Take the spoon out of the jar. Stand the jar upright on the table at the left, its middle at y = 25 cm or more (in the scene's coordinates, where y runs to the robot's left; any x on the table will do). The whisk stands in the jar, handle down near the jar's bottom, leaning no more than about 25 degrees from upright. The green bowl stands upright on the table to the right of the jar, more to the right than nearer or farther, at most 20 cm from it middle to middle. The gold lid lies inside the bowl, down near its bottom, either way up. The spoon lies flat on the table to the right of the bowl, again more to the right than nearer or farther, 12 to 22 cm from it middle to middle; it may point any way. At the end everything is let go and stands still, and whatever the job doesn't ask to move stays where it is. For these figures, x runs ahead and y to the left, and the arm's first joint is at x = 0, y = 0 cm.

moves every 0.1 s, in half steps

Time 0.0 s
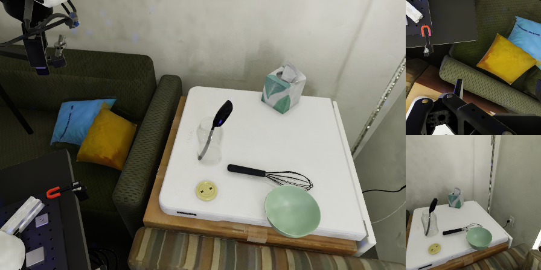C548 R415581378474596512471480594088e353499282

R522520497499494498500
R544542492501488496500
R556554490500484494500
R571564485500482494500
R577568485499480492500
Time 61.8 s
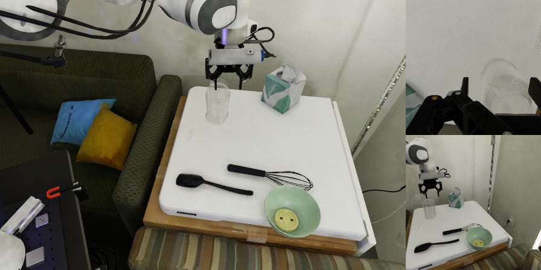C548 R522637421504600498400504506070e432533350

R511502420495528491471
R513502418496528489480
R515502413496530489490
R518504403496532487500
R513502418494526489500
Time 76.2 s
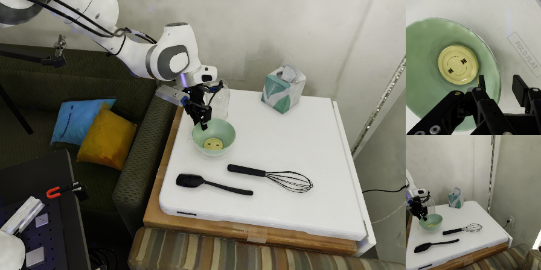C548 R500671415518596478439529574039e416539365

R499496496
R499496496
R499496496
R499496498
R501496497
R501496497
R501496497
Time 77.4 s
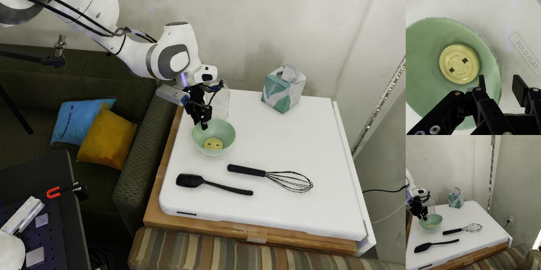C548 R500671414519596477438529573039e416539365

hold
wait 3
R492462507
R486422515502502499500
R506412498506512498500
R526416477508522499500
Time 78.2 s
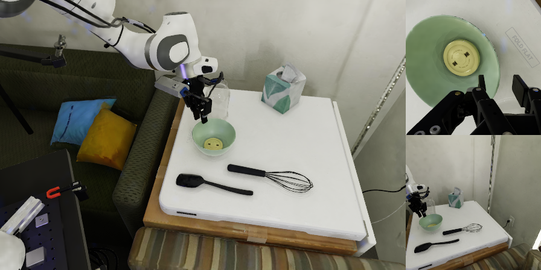C548 R501662416518596478441528576039e416535363

R547432453510528499500
R540462455508522499500
R546480453511524501540
R547490453513528502540
R558490451515530501540
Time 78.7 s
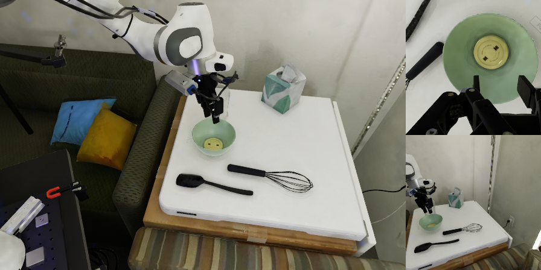C548 R510654406516597480454525585056e419529357

R551492462513524500536
R557492462515526499527
R559492463516528499519
R568490458518530498510
R561492469516524497500
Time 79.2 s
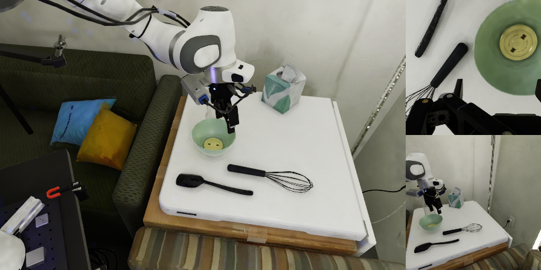C548 R520652395512598484469519593088e424528353

R568492469515524495500
R572494470517526494500
R579494465517530494500
R569498473515524495500
R575500471515524495500
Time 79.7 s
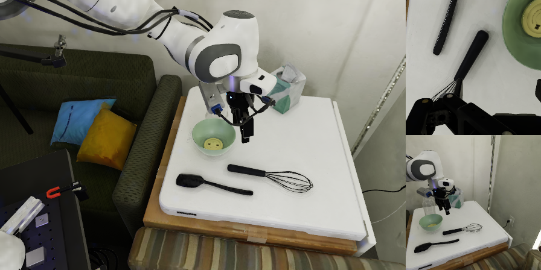C548 R531650385510599489485513598088e430528348

R578502470515526495500
R585504465517528494500
R576508475513524496500
R577512472513524496500
R582512473513526496500
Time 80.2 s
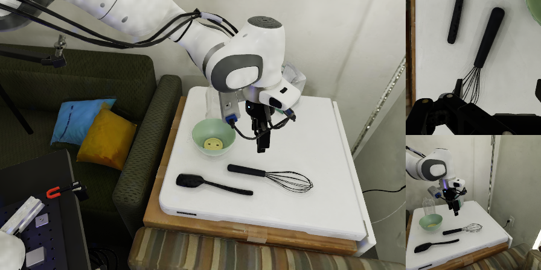C548 R542648375510599494501505600088e435529344

R586512467515530495500
R574514475514524497500
R575514473514524497500
R574514475512524498500
R573514480512524498500
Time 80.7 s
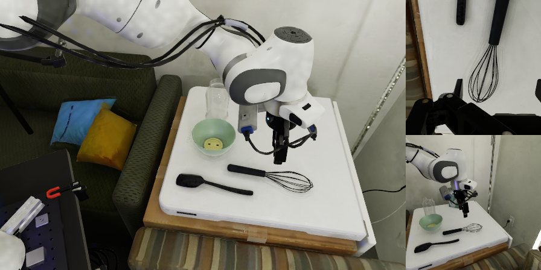C548 R553647365511599499518499598088e441533340

R568514484512520498500e542548482
R555516494510516499500e535544486
R548516499510512499500
R543514503508510499500
R537514504508510499500
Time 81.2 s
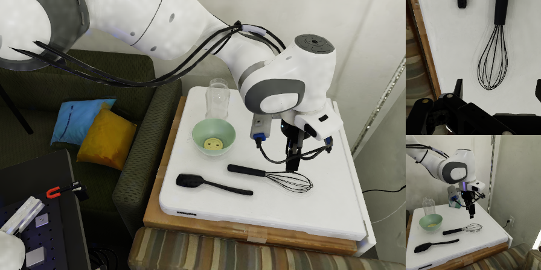C548 R561647360512599502527495596088e445536336

R534516508508508499500
R532516508508508499500
R532518508508506499500
R532516508506506500500
R530516509506506500500
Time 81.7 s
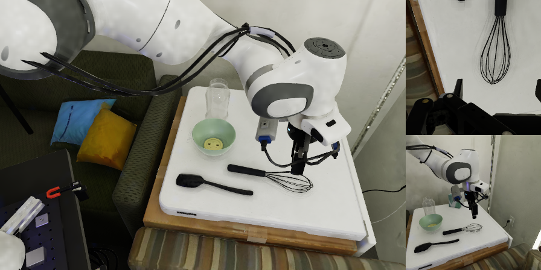C548 R564646358512599503532493595088e447537334

R525516513506504498500
R520518516506502498500
R516518518
R517516520
R517516520
R517516520
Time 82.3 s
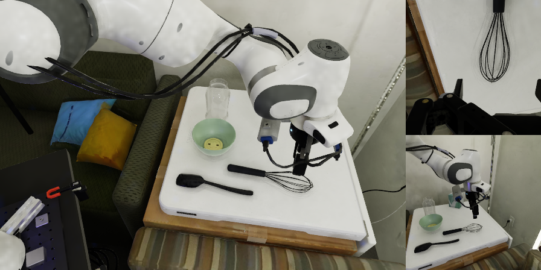C548 R565647358512599504533492594088e448539334

R515516514
R511512507
R509506501
R506498498
R503494495
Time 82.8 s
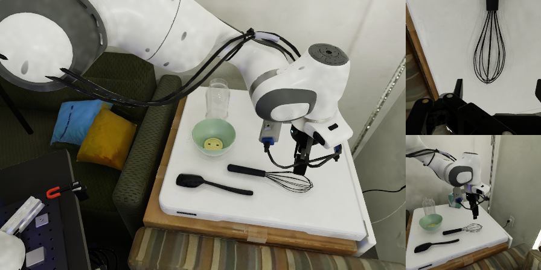C548 R567649360513599506534490594088e449542335

R501494496
R497496497
R495498497
R494498500
R494500500
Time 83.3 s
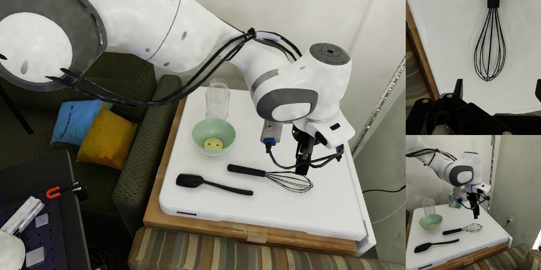C548 R567649359513599506533490594088e449542335

R494500500
R494498500
R494498500
R499528504
R504558507499502498500
R506558506
R516576509
R528586514497502492500
R533586516499502490500
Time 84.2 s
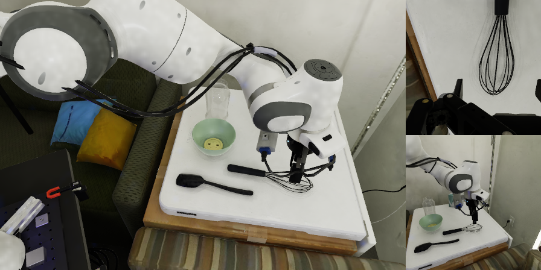C548 R566660359511599504533493594088e451548336

R537594517499502490500
R539600516501504491500
R539590516501504491500
R540588514504506492500
R542586513504506492500
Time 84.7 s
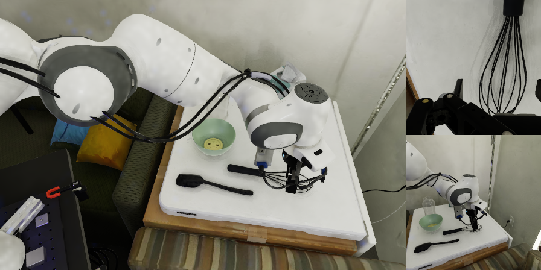C548 R568676360512599502531495595088e454561337

R540562512506506492500
R535540509506506492500
R531518511506506492500
R527506510506506494500
R523502511506506494500
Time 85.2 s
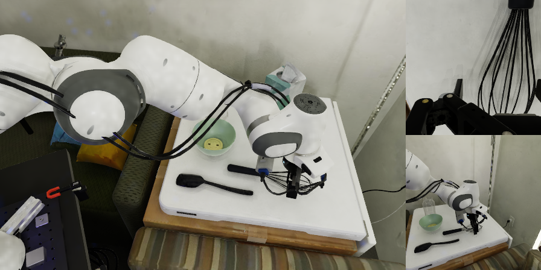C548 R570681361513599502531494595088e456568336

R520504508504506494500
R515506506503506495460
R511508501501504497460
R504506501499502498460
R502504499499500498460
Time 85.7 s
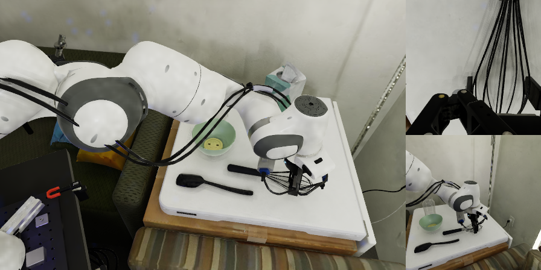C548 R572682362515599504534491594065e456570335

R502500499497500499460
R497500499498498501460
R497500497498498501460
R497500497498498501460
R497500497
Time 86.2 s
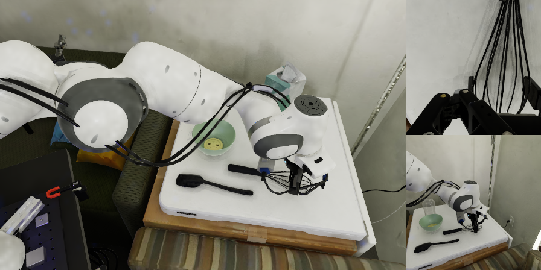C548 R573682362516599504534491594063e456570335

R497500497
R497500497
R497500497
R497484497
R494466496
R492436496
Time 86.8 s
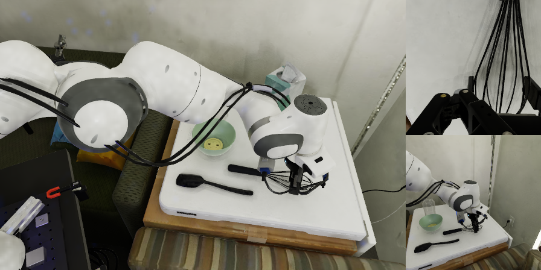C548 R573681362516599504533491594063e456569335

R488408496
R484394495
R477392495
R471422495
R466452494498500507490
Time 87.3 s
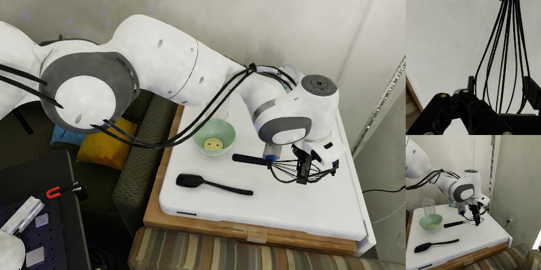C548 R575667363518598505534489593063e455560335

R468476492496498508490
R470486491496498508490
R474488492496498506490
R478484492497498505490
R482482496
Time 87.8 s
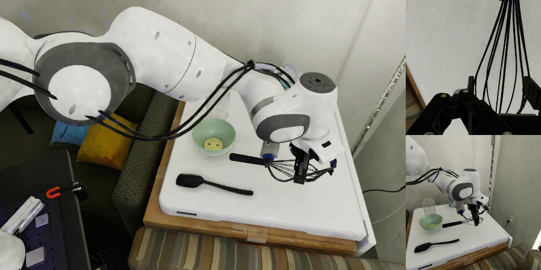C548 R572666362517599504534491594063e454557336

R487484498
R491490499
R496498499
hold
R501506504
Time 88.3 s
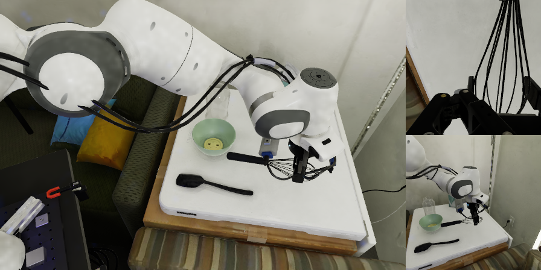C548 R570664361515599503533492594063e453554336

R504504505
R506502504
R506502504
R507502502
R507502502
